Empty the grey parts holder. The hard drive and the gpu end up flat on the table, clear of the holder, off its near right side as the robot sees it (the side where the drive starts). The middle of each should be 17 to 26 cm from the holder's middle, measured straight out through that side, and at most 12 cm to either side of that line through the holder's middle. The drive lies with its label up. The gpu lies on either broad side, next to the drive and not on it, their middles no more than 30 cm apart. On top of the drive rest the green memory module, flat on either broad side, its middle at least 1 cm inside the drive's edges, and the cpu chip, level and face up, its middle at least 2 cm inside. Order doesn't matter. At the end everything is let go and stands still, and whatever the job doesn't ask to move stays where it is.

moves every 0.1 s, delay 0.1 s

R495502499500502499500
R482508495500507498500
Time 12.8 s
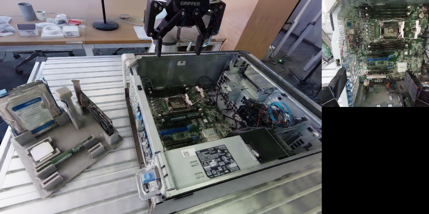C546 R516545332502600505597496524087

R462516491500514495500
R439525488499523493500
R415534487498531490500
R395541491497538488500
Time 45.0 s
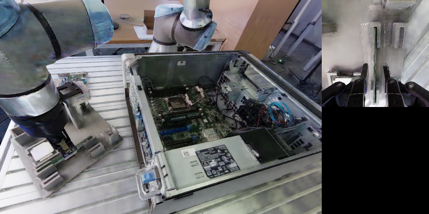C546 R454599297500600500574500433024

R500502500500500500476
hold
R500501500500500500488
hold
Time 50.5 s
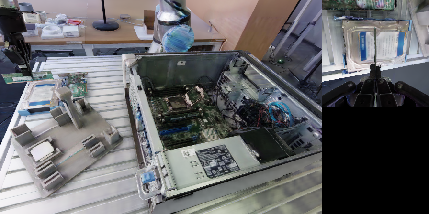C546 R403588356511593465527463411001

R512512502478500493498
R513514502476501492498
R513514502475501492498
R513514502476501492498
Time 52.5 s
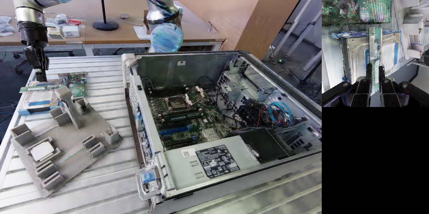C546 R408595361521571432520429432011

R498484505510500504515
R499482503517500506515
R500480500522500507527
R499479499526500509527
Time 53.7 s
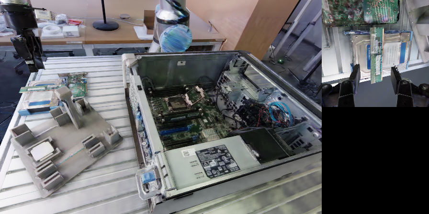C546 R408586362511593465527464411049

R499498500
hold
hold
hold
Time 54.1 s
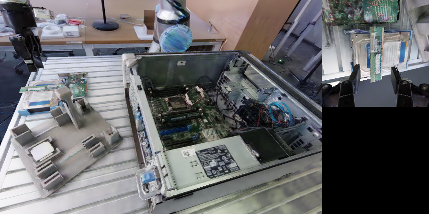C546 R408585362510593466527464411049

hold
R500501499500498500500
R501501494501494502500
R503502487501487504500
R505504478502479506500
R507505469503470508500
R509506460503461510500
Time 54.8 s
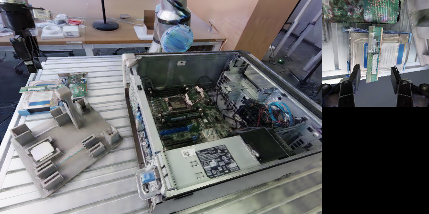C546 R408586359511594468539466414049

R512507451504454512500
R516508444504447513500
R520509437504441514500
R524510432505437515500
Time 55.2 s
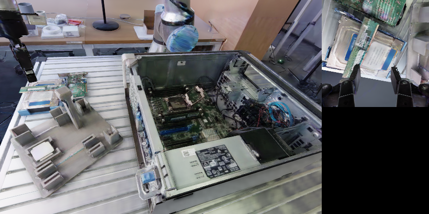C546 R411587347512596476572475436049

R528510428505433515500
R532510426505432514500
R536510425505431514500
R539509425505432513500
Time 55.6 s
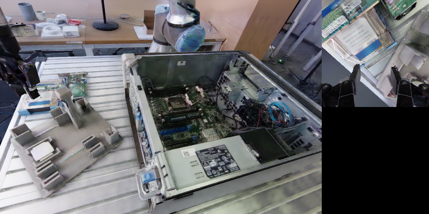C546 R417589329511598486598487484049

R542509427505434512500
R543509431505437511500
R542508436504442509500
R540508443504448508500
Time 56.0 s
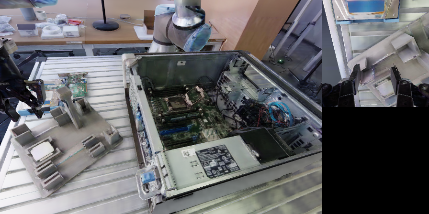C546 R427591312506600495593497537049

R536507451504455507500
R530506461503464506500
R523505471503474504500
R515503482502483503500
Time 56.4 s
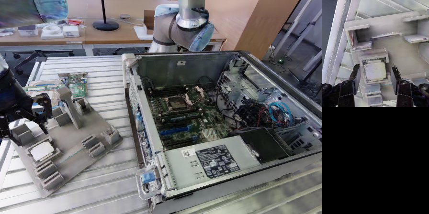C546 R435592301501600499574500567049

R509502489501490501500
R505502495501495501500
R503502498
R502502499
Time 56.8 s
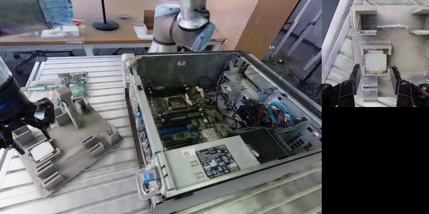C546 R437592298500600500568500573049

R501502500
R501502500
hold
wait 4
R500506501500500499514
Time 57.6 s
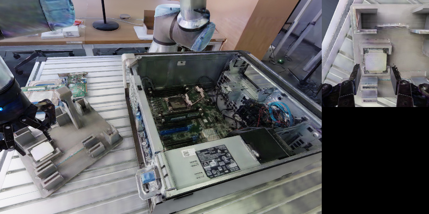C546 R437592298500600500568500573049

R500512501500500499514
R499516501500500499514
R499520501500500500516
R499522501500500500505
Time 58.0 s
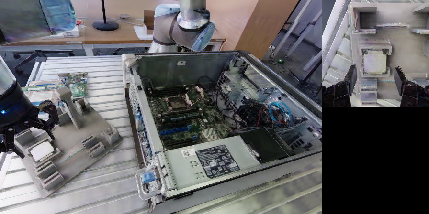C546 R437595298500600500568500573063

R499523501
R499519501
R499515501
R499511501
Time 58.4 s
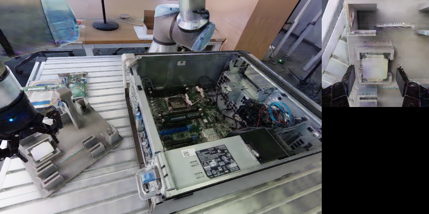C546 R437600298500600500568500573065

R499507501
R499505501500500500460
R499503500500500500460
R499502500500500500460
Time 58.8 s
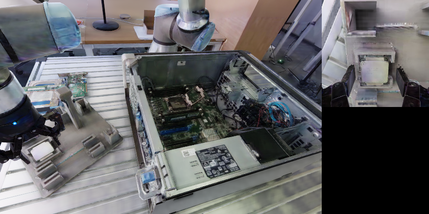C546 R437602298500600500568500573065

hold
R499501500500500500460
R499500500500500500460
R499498500500500500460
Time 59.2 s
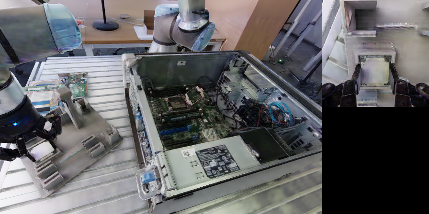C546 R437602298500600500568500573044

R499496501500500500460
R499491501
R499487500
R499482500
R499478499
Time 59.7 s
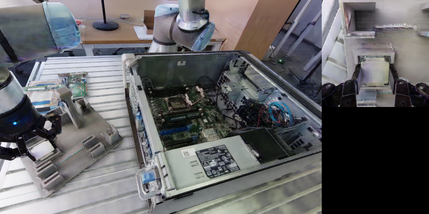C546 R437601299500600501568499573044

R499477499
R499476499
R499476499
R499476499
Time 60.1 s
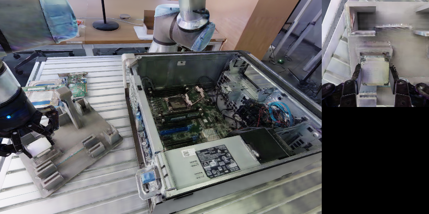C546 R437596298500600501568499573044

R499480499
R499485499
R500490499
R500493499
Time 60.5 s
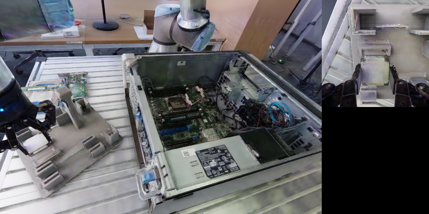C546 R437593298500600501568499573044

R500495499
R500496499
R500497500
hold
